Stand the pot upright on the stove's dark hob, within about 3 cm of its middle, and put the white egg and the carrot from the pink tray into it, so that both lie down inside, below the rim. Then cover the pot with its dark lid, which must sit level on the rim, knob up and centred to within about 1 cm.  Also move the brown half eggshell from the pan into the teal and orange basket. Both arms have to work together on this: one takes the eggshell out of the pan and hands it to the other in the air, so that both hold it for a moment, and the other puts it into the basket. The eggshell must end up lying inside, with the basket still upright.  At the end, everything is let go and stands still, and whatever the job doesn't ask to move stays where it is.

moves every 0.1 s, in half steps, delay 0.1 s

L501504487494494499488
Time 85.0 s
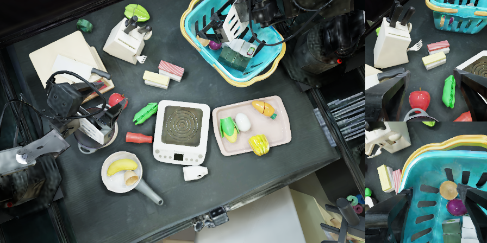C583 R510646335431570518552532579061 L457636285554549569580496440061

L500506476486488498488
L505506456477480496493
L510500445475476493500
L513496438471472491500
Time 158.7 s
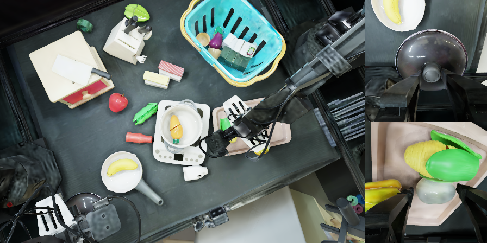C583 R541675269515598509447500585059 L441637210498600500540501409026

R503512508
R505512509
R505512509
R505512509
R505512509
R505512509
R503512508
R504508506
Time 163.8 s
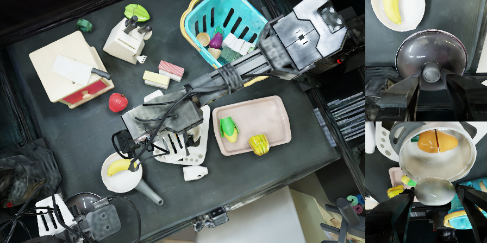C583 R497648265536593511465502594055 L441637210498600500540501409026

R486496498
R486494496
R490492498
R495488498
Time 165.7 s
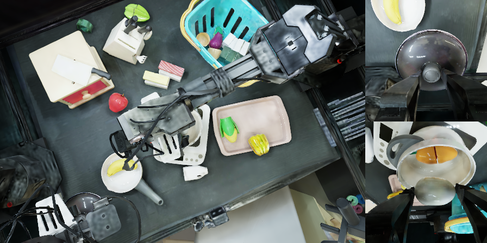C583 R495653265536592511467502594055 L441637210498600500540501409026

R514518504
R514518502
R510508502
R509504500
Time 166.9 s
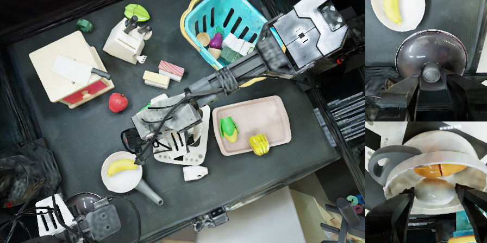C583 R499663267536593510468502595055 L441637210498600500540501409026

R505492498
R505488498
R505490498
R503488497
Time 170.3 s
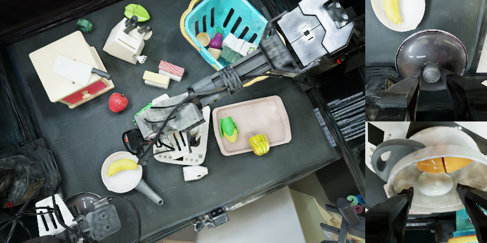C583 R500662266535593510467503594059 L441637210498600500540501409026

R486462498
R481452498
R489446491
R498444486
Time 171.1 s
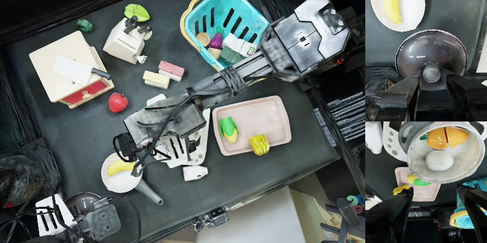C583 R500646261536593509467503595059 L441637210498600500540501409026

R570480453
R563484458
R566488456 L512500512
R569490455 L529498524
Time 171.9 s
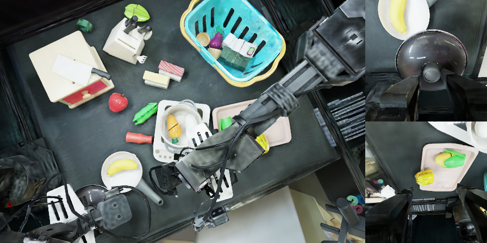C583 R521642246535593510467503594059 L446637216498600500540501408026

R570496457 L558490551
R570496457 L559490553
R567498460 L555490552
R570498457 L555490554
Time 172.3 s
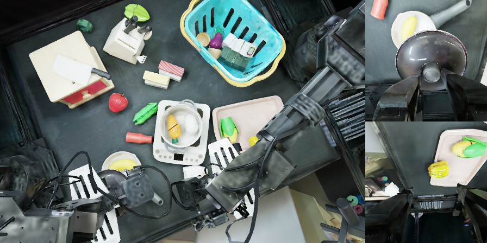C583 R532641239535593510467503594059 L456636225497600500540501408026

R571498456 L559490553
R567498460 L554490551
R544500476 L555488554
R521500492 L560488556
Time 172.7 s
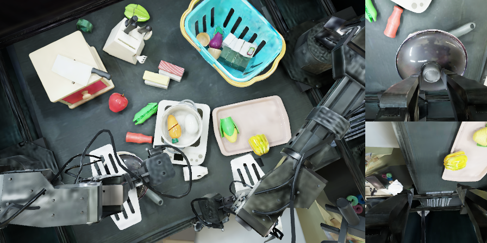C583 R542640232535593510466503594059 L465636234497600500540502409026

R508502502 L555488552
R505502502 L555490554
R504500502 L558488555
R505500504 L553488553
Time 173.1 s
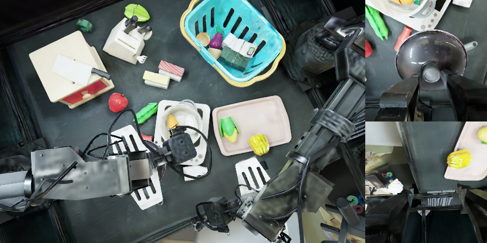C583 R543640231535593510466503594059 L475635243497600500540502408026

R504500502 L555488554
R505500504 L560488556
R504500502 L553490553
R505502504 L551492552
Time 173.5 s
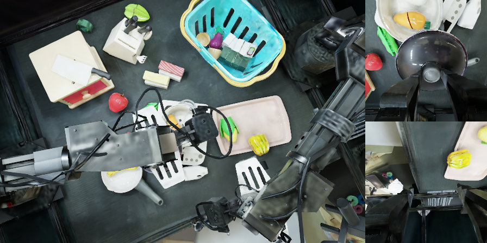C583 R543640231535593510466503594059 L484635252496600500540502409026

R504502502 L548492548
R504502502 L543492541
R504502502 L534490536
R504502502 L522488523
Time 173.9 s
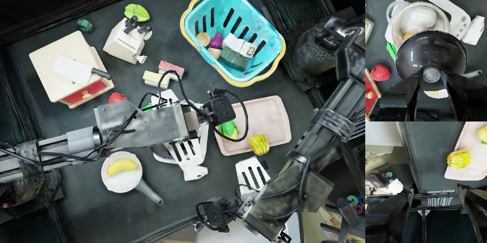C583 R543640231535593510466503594059 L492636259496600500541502409026

R504502502 L518494519
R504502502 L515500516
R504502502 L513502515
R504500502 L513498515
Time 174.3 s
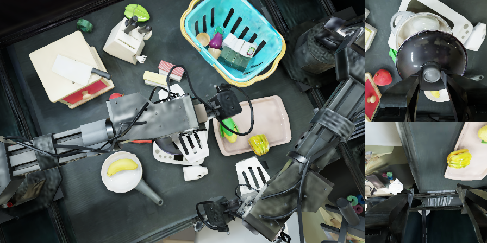C583 R544641231535593510466502594059 L494638262496600500541502409026

L513498515
L513498515
L514496513
L512494512
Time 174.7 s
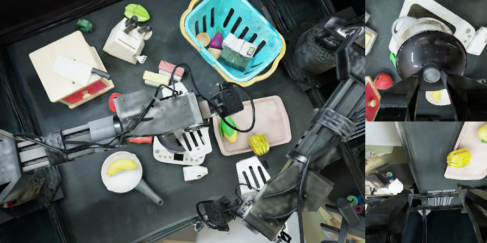C583 R544640231535593510467502594059 L496640263495600500541502409026

L507490508
L506486507
L504484506
L504486506
L504486506
L504486506
L504486506
L504484506
L504484506
L504484506
L504484506
L504484506
L503486503
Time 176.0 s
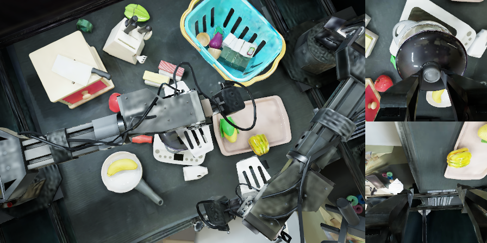C583 R544640231535593510467502594059 L497641264496600500541502409026

L503486503
L503486503
L503498503
L503510503498500495490
L500522504495500496490
L498530505495500498490
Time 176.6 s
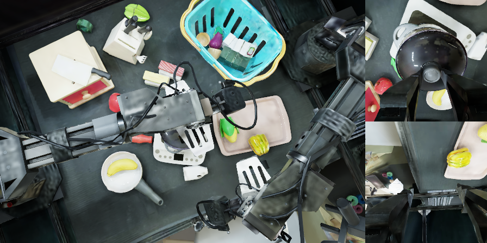C583 R544640231535593510467502594059 L498642265498600500540501409026

L496532505
L497530501495500498490
L496524500
L496518500
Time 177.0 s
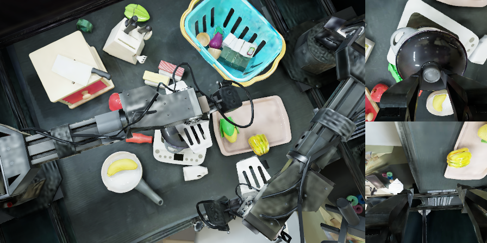C583 R544640231535593510467502594059 L498647266499600498540498409026

L496518500
L494514499
L493512501
L491510505
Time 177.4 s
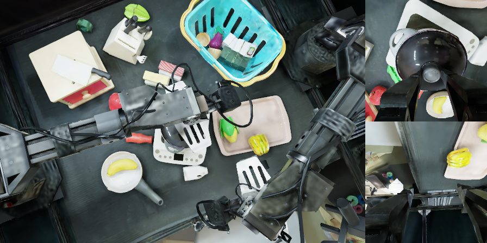C583 R544640231535593510467502594059 L498648266500600497540497409026

L490510507
L490510508
L490510507501498503490
L490510507503498503490
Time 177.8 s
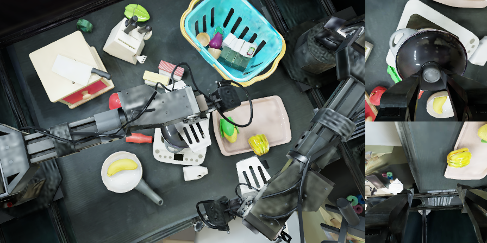C583 R544640231535593510467502594059 L498648266501600497540497408026

L493508506505498504490
L493508501506500505490
L493508501506498505490
L492508503505498504490
L492508503
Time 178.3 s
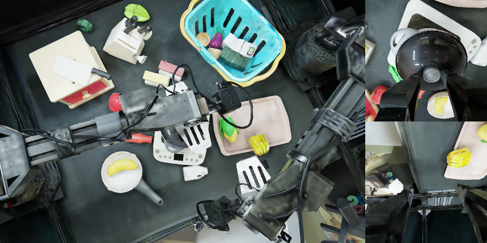C583 R544640231535593510467502594059 L498648266500600500540500408026

L494508504
L494508504
L492508503
L492508503
L494508504
L494508504
L492508503
L492508503
L494508504
L494508504
L492508503
L492498503
L494488504
L497472497
L505458489
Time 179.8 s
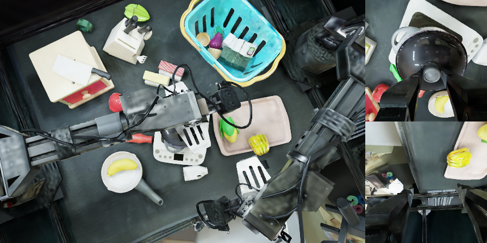C583 R544640231535593510467502594059 L497647266498600500540501408026

L513450475
L517450464
L518454460
L516458465
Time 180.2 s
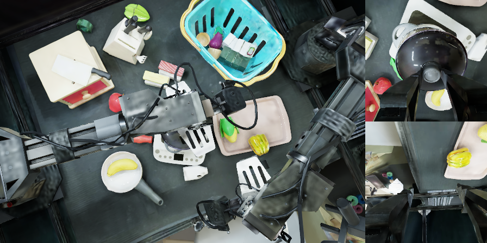C583 R544640231535593510467502594059 L498641264497600501542502409026

L504470491
L496478509
L495486511
L494490517
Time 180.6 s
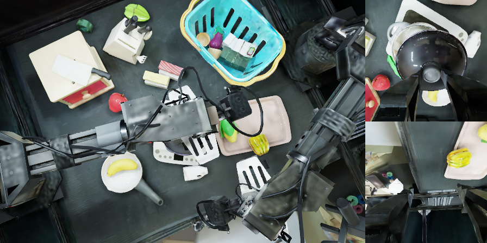C583 R544640231535593510467502594059 L499638262497600501541502409026

L493492519
L494492517
L492500512
L493506506
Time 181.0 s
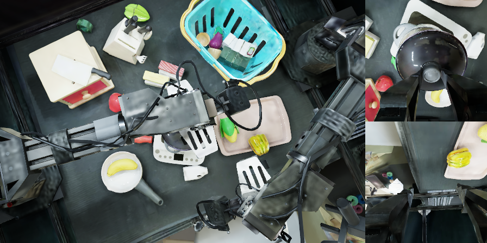C583 R544640231535593510467502594059 L499638264497600501541502409026

L495508502
L496506500
hold
L496496500
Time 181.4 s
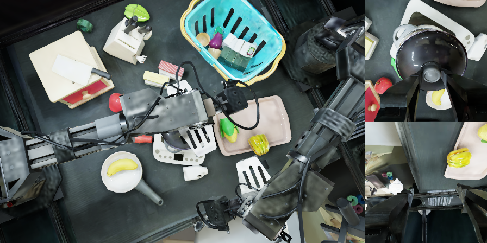C583 R544640231535593510467502594059 L499641265497600501541502409026

L496492500
L496490500
L496490500
L496490500
L496490500
L496490498
L496490500
L496490498
L497490501
L497490501
L497490501
L497490501
L497490501
L495502502499500497490
L494514504497500497490
L496522505495500496490
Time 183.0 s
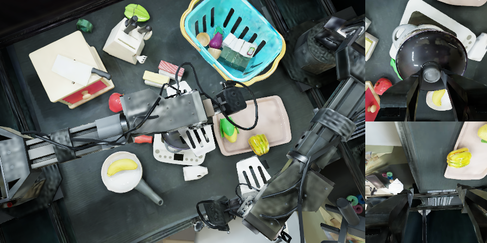C583 R544640231535593510467502594059 L498643265497600500541501409026

L496524505495500496490
L497524503495500496490
L497522503
L497516501
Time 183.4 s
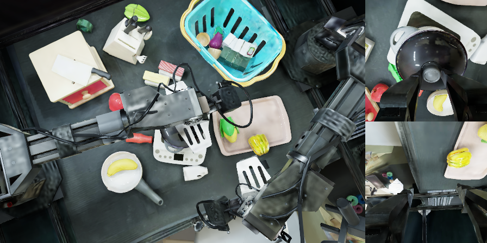C583 R544640231535593510467502594059 L498648266498600498540499409026

L497514501
L497520501
L498518499
L497518503
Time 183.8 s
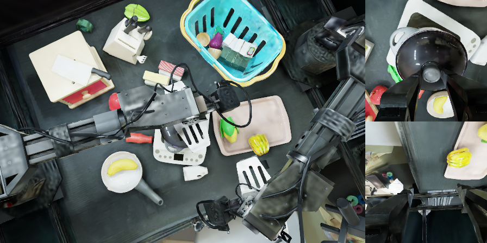C583 R544640231535593510467502594059 L498648266500600498540498409026

L496516505
L494514508
L493516510
L494514508
L493514510502498505490
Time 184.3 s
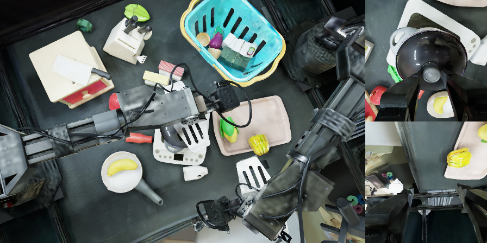C583 R544640231535593510467502594059 L498648266501600498540498408026

L495512506504498506490
L497508503506498505490
L497510501505498504490
L498510499
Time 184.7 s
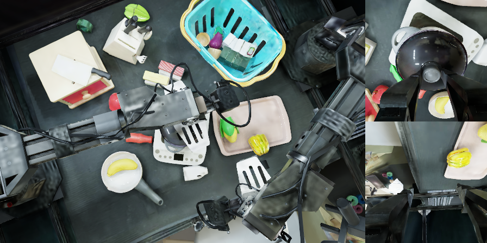C583 R544640231535593510467502594059 L497648267499600500540500409026

L500508496
L499508497
L499508497
L499508497
L500508496
L500508496
L500508496
L500508496
L500508496
L499508497
L498506499
L499504497
L499504497
L499504497
L499504497
L499504497
L499504497
L498504499
L498504499
L498504499
L498504499
L498504499499500502515
L498504499499500502515
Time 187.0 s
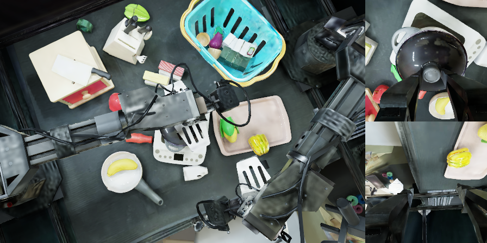C583 R544640231535593510467502594059 L497649267499600501541501409026

L498502499499500502512
hold
hold
hold
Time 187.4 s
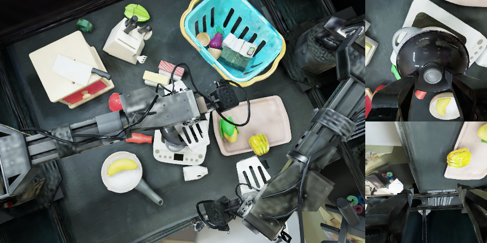C583 R544640231535593510467502594060 L497649267498600501541502409038

hold
L502480496
L502462496
L503442499
L508428502
L508412502502500495500
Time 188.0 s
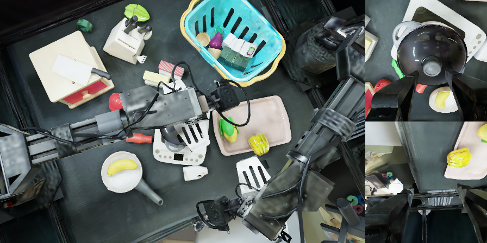C583 R544640231535593510467502594060 L496646267495600499541502409038

L508400502503500493500
L508424502502500492500
L506452501502500492500
L505468502503500493500
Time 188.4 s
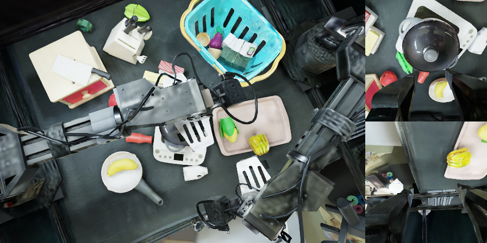C583 R544640231535593510467502594060 L496636267495600499541502409038

L505472502503500493500
L505474502503500493500
L505474502503500493500
L507474503502500492500
L505474502503500493500
L505474502503500493500
L505474502503500493500
L505474502503500493500
L505474502503500493500
L505474502503500493500
L505474502503500493500
L505474502503500493500
L506476501501500494500
L504480502
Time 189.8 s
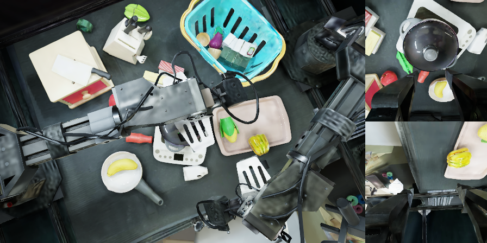C583 R544640231535593510467502594060 L496634267496600500541502409038

L503488499
L502492501
L500492500
L500494500
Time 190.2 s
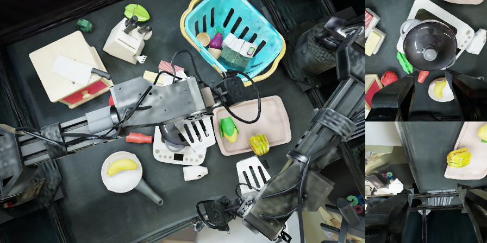C583 R544640231535593510467502594060 L497633267497600500541501409038

L500494500
L500494500
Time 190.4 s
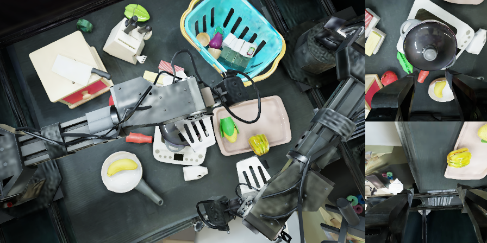C583 R544640231535593510467502594060 L497633267497600500541501409038

done
